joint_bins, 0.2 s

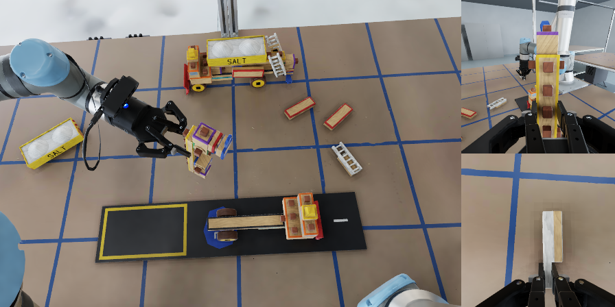R joints 30 -94 154 -160 -93 26, 257 -579 18, 2 -17 -99, -100 -9 -1, 11. L joints -83 -116 -89 -137 38 -195, 461 83 247, -47 -86 -18, -88 48 0, 32. Camera 197 -27 807, 40 4 -92, -3 -100 -6

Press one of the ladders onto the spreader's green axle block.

127 125 128 130 128 127 1 128 128 128 128 128 128 1
